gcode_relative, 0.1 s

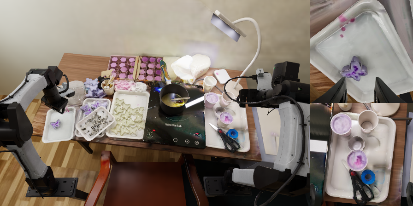R 278 -445 301, 47 -1 -88, -2 -100 0, 98. L 344 417 95, -10 13 -99, -46 -88 -7, 31. Camera -119 -38 916, 53 -3 -85, -1 -100 3

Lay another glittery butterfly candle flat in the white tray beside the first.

T2 G91 G1 X13.4 Y-21.6 Z-0.3 A-1.4 B-1.7 C2.6 S37.0
